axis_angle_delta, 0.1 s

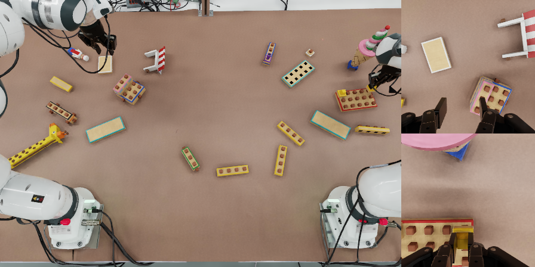R 496 -722 64, -5 -1 -100, 14 -99 0, 19. L 580 417 201, -1 0 -100, -18 -98 0, 50. Camera -89 23 1038, 35 1 -94, 0 -100 -1

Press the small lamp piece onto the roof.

right position: 0.3 -0.1 -0.3; rotation: 0.94 0.24 0.25 0.1; gripper: 0.0
left position: 0.0 0.0 0.0; gripper: 5.0
